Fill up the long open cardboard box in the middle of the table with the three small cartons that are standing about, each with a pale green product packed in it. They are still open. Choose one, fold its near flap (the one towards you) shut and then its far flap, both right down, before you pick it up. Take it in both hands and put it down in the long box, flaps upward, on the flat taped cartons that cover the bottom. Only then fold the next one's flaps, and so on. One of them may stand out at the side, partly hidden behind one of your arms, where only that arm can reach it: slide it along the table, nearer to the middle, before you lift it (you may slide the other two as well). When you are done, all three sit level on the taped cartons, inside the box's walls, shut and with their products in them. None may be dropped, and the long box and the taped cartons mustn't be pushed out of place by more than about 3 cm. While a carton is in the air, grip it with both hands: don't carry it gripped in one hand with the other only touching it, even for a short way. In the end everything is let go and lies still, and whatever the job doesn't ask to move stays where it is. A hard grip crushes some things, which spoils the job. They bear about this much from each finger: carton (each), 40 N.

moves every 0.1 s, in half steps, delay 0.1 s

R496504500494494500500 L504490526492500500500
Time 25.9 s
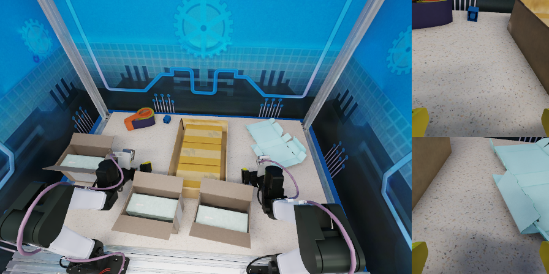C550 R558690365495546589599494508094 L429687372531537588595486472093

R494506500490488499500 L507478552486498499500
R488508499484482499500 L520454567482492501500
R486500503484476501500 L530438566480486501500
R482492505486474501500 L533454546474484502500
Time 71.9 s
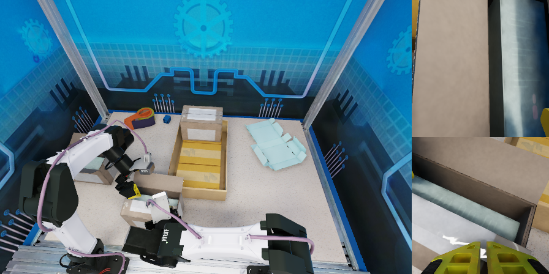C550 R469671312483561577595490529005 L446674334552578464485467407092

R477508489479476509500 L502496496
R479514487479478509500 L502496496
R481522485480482507500 L500474496508500500500
R485532483480484505500 L502452496514500497500
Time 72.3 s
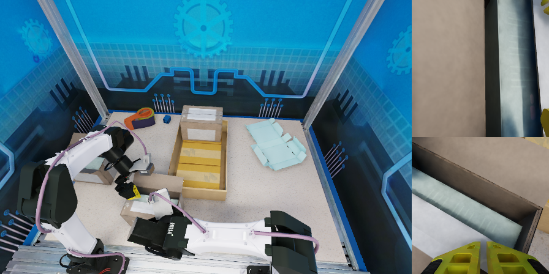C550 R469672314479565573593490535005 L446674333552578465485467407092

R489540481478486501500 L500446496516500497500
R493548478478488497500 L500446494516500497500
R493546478478488497500 L499444478518500497500
R493546478478488497500 L496440460522500497500
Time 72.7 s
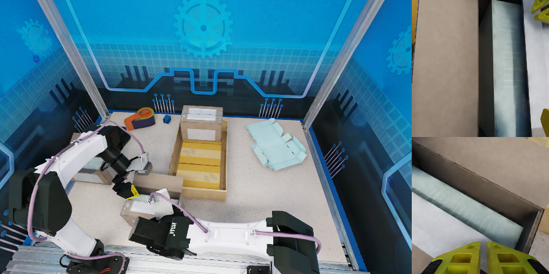C550 R469672314478565573593491536005 L446670333553579470485475404092

R493546478478488497500 L494448436522492497500
R493546478478488497500 L495466416514484499500
R493546478478488497500 L497496418506476500493
R493546478478488497500 L502514434502474500493
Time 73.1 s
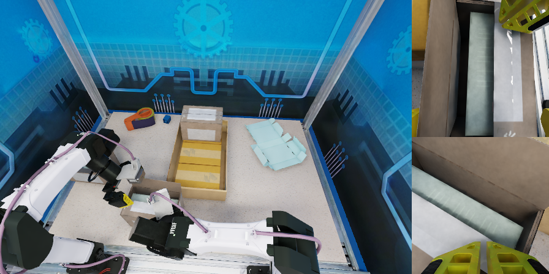C550 R469672314478565573593491537004 L444662322555582484489488401091

R493546478478488497500 L509536453506466500500
R493546478478488497500 L514548467510460499500
R495516476478488497512 L513540489510462499500
R498486474478488497512 L511524511508466502500
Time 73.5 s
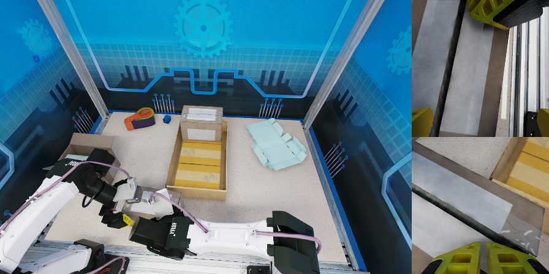C550 R469672314478565573593491536007 L444668309556582492503488401086

R498458470478488497507 L512514529504470502500
R492456468478488501500 L510510529504480502500
R494460472486488507511 L505516522504480504500
R496468472493484514511 L503528514502480506500
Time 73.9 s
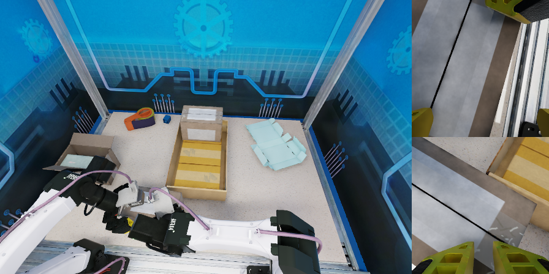C550 R471671312481571568591488539018 L445671309556583498516487402086

R496470472499482518517 L499538510498480508500
R494468470501480522512 L494546504493482510500
R484462469504478528518 L492546502489484513500
R482462469504478530512 L490550499487486515500
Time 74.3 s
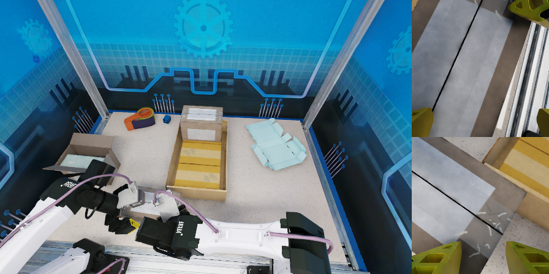C550 R475672310479571567589486543040 L446671309557582505523490403085

R484464471504480530517 L486520495487488515500
R482464471504480530511 L480488495489492515500
R480466473504482530506 L478462493489492515500
R482474471504480530512 L470462498497482510500
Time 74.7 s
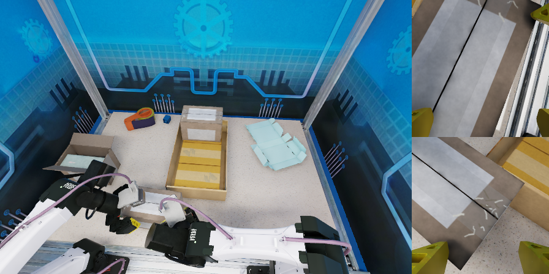C550 R478672307472568568586488549059 L445671309556583505526489404085

R484484471506480530512 L468466508512472499500
R478494475506478530517 L463484524522464495500
R467498482506478532512 L462494536528462492500
R453502493504480534517 L455518519522462493507
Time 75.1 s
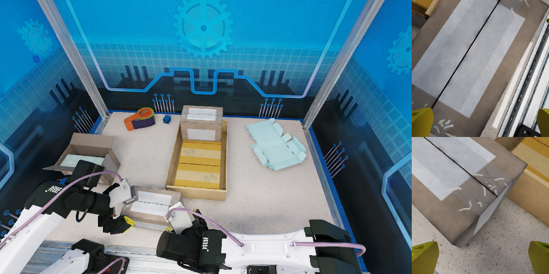C550 R482676304467566567583487554075 L441667309554583514536491407085

R446504497504480536511 L450530505522462493507
R444488497502484536505 L466520502518474493500
R440490504500484534500 L490530505517488489500
R440494510500486532500 L508548508513500485500
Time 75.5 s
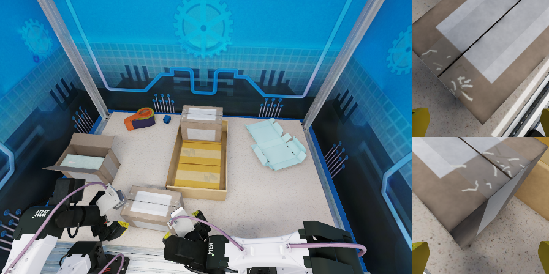C550 R482683304460562567580488559091 L431672309549581534559498419092

R445502511500486528500 L513556509513502483500
R448504507500486526500 L520538527523504483500
R446494505500484528500 L526518540531508484500
R448488505502486528500 L531510544531510484500
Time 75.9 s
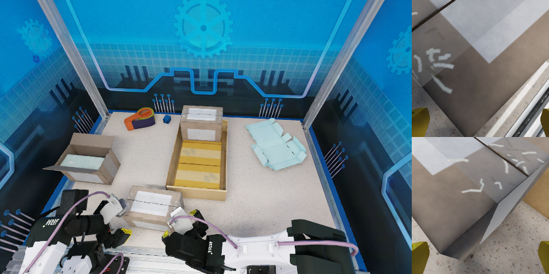C550 R479687306456560567579490560091 L431684306552579533561493421092

R452482501500486526500 L526496540527508486500
R456480497499488524500 L520484537523506489500
R460482496497490522500 L514480533521504491500
R464482496497490520500 L514480525517504491500
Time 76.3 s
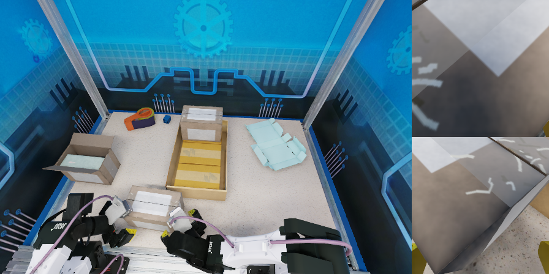C550 R477689307453557567578492562091 L433689309555575537559496420092

R466482496497490520500 L513480521515504491500
R464462500497492520500 L517464523514504493500
R460442504497492520500 L522448527514504493500
R460442504497492518500 L520450527514504493500
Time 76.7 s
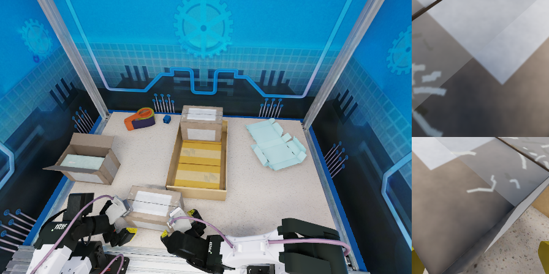C550 R477690308452557567578492562091 L434689309556574537559496419092

R458444503497490520500 L510450531516500495500
R460448498497490520500 L504460532516498497500
R464452496497490520500 L504464530516500497500
R464452496497490520500 L504464530516500497500
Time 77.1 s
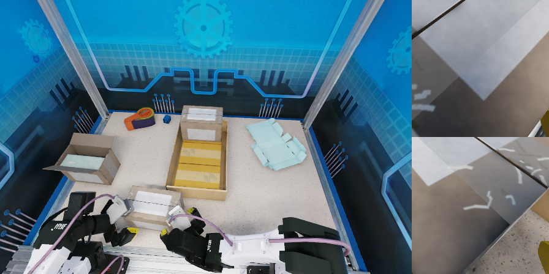C550 R476689308453558567578491562091 L436687309558573536558495419092

R464452496497492520500 L504464530516500497500
R466454496497492520500 L504468526514500497500
R474462498499494516500 L503478518510500497500
R484478499499496510500 L503490510
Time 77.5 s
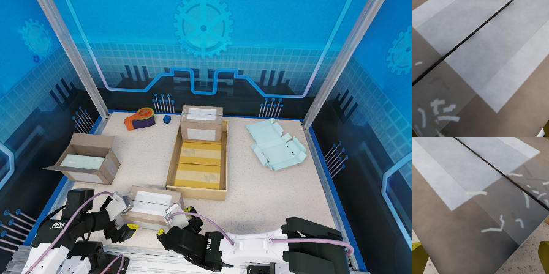C550 R473685308448556564576496565091 L436684312558571540558499419092

R490488501500500506500 L502496504
R494492500
R496494500
hold
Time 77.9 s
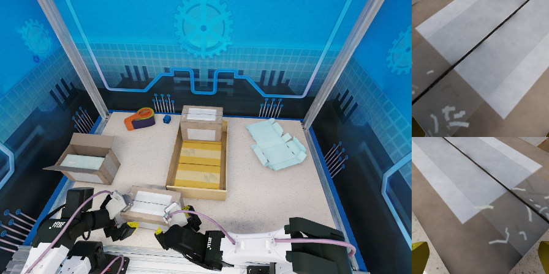C550 R472683308446555564575499566091 L436683313558570541558500419092

L502500498
hold
hold
hold
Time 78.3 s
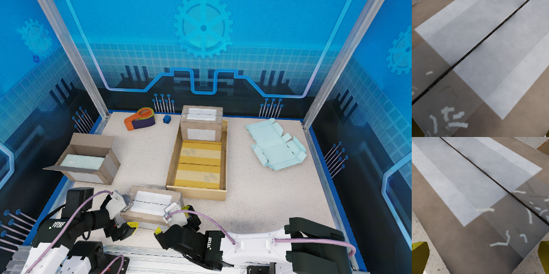C550 R472683308445554564575499566091 L436683313558570541558500419092

hold
hold
hold
hold
hold
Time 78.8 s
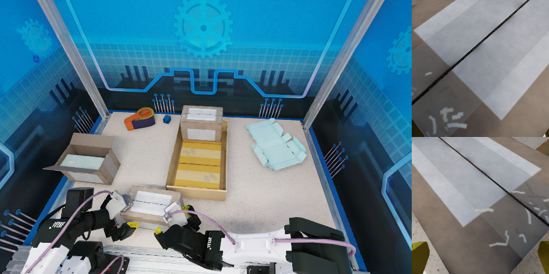C550 R472683308446554564576499565091 L436683313559570541558499418092

hold
hold
hold
R488494497498496506495 L508498496500504498495
R478488495499494510495 L514496493500508494495
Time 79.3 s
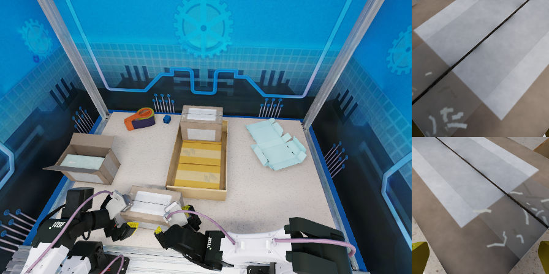C550 R472683308446554564576499565091 L436683313559570541558499418092

R472484494499492512495 L517496491500510492495
R469484490497490512495 L517496491500510492495
R469486488497488512495 L519494491499510490495
R463482486497486514500 L523494487499512488500
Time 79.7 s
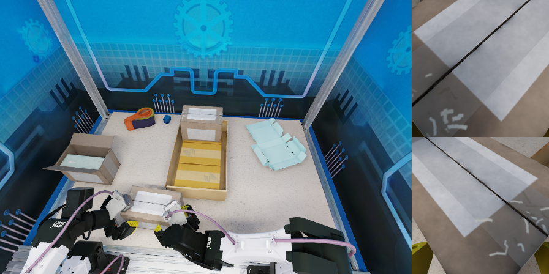C550 R471681309445552565577500564084 L436683313559569541558499418084

R459480486497484516500 L527492484499514486500
R453476485497482518500 L529492484499516484500
R453476483497482518500 L529492484499516484500
R451474481497482518500 L531492482499518484500
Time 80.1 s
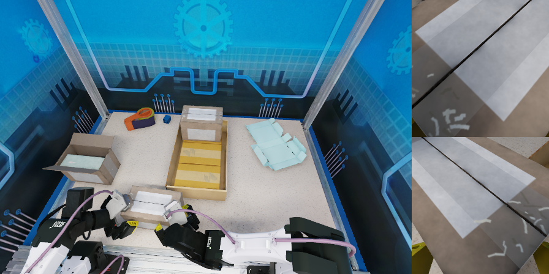C550 R471681309445552566577501564083 L436683313559569541558499418083

R451472481497482520500 L531492482499518484500
R451472481497482520495 L531492482499518484495
R451472481497482518495 L531492482499518484495
R451472481497482518495 L531492480499518484495
R451472481497480520508 L533490480499518482495
R451472481497480520500 L533492480499518482495
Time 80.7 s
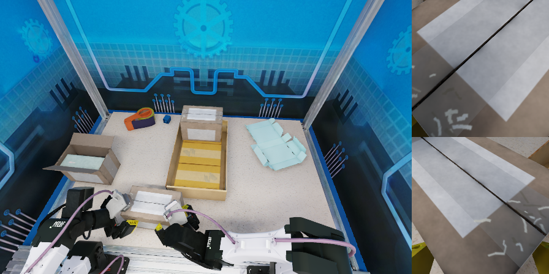C550 R471681309446552566577500564081 L436683313559570541558499419080

R449472479497480520500 L533490480499520482495
R449472479497480520500 L533492478497520482508
R449472479497480520500 L533490478497520482500
R449472479497480520500 L533490478499520482500
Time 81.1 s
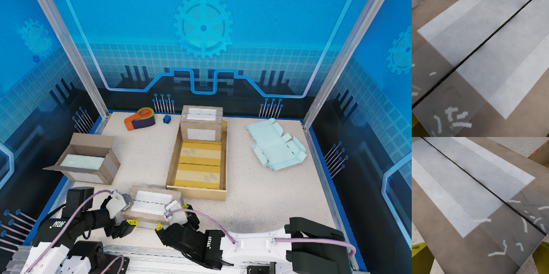C550 R472681310446552566577500563081 L436683314559570542558499419078

R449472479497480520500 L533490478499520482500
R449472479497480520500 L533492478497520482500
R449472479497480520500 L533492478499520482500
R449472479497480520500 L533490478499520482500
R449472479497480520500 L533490478499520482500
R453466479497480516500 L533482476497520482500
R455458479497480514500 L533472474495520482500
R459442480497482512500 L531456474495518484500
R463430482497484512500 L529440476495516484500
R469414484499484512500 L529426478499516484500
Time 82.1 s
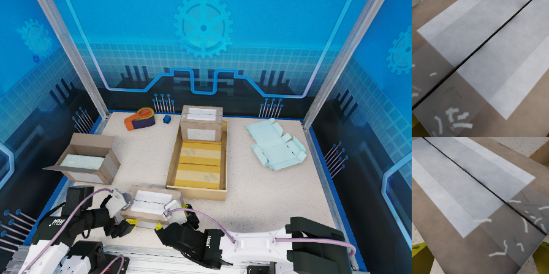C550 R471681310446553566577500563081 L436682314558571540558498419078

R473408486499486510500 L527420480499514486500
R475402487499486510500 L527416482499514486500
R475398489499484510500 L527414484497514486500
R476392493499484512500 L529410486497516486500
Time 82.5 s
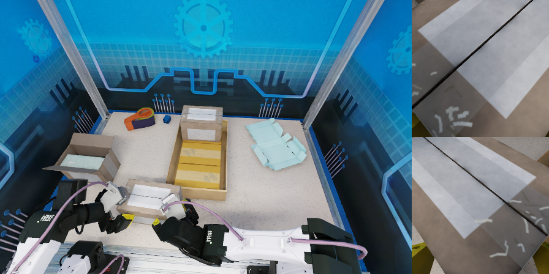C550 R471669310447553566578499563081 L436670314558570542559500419077

R476390493501482510500 L529408488495516486507
R470380498501482516500 L530406494499516486500
R466372502501484522500 L530406498501516486500
R466402494501482520500 L529438488499516486500
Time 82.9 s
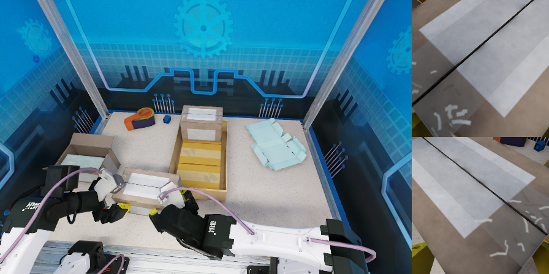C550 R471655314447551568579499561081 L436655318558569543558502419076

R465432486499480520500 L529466478495516486500
R465456478499478516500 L528492468493516486500
R465466476499478516507 L528494468493516486507
R465466476499478516500 L528492470495516486500
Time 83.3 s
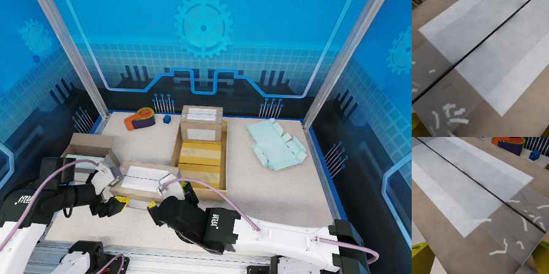C550 R471648315447549569580500561081 L436650320558568544559503419075

R465466478499480516500 L528492470495516486500
R465466478499480516500 L528492472495516486500
R465466478499480516500 L528492472495516486500
R467466482499476514500 L533488486497512486500
R471466488499474514500 L536486500499508486500
R480468499499470514500 L547482519501508486500
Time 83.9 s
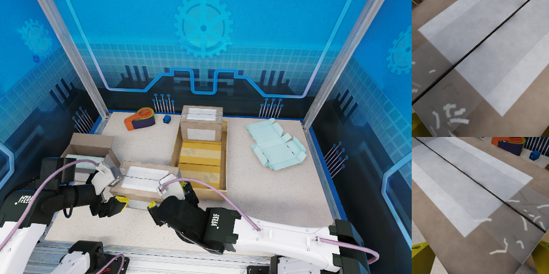C550 R472648315447549569579500561080 L436650319558569544559502419075

R487468509501468514500 L556476537505508486500
R495470520503466514500 L567472554509508485500
R500476526503464514500 L576466564511508485500
R489484511503466514500 L561462552515506485507
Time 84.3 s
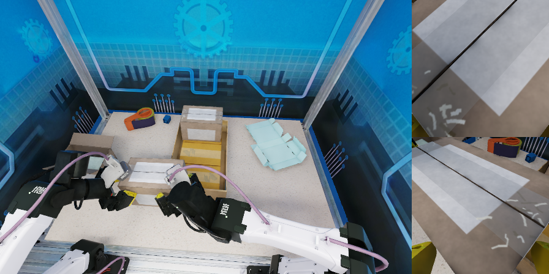C550 R477646322446550568578499562079 L442652325557571541560498420074

R489486515505464512500 L564454558519506485500
R493488520505464512500 L568450564521506485500
R495488520505464512507 L570446566523508487507
R499490522505464510500 L576444570523508485500
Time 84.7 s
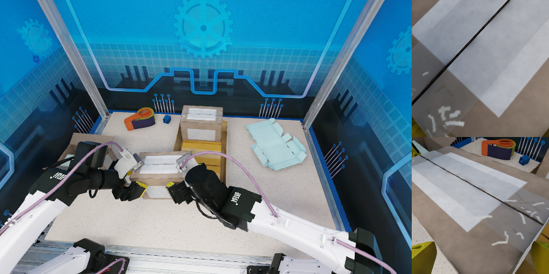C550 R484646331445550567577499564079 L448654332557573539560495420071

R500490526507464510500 L576446570523508485500
R497492522507464510500 L574446566523508485507
R500492526507464510500 L576446570523508485500
R502494530506464508500 L578446571523508485500
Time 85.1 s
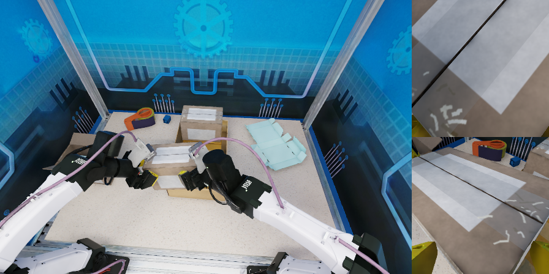C550 R491646341444550567576499565078 L456654341557573538560495420068

R498496526506464508500 L574446570523508487507
R496500532506466506500 L575450574523506487500
R494502538506466506500 L573452576523504489500
R490500537504466506507 L571450574523504487507
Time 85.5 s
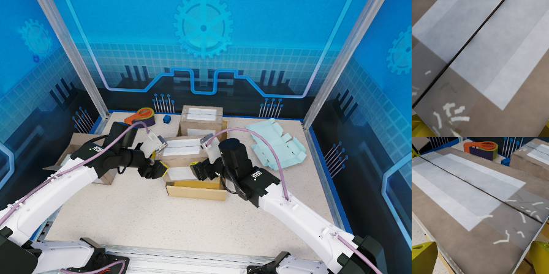C550 R499646349444549567576498565077 L463654349558573537559494420066

R491494543506466508500 L571452576523504487500
R489488545509466510500 L573452578523504487500
R486488541509466510500 L571454574523504487507
R485494545509468510500 L569460574523504487500
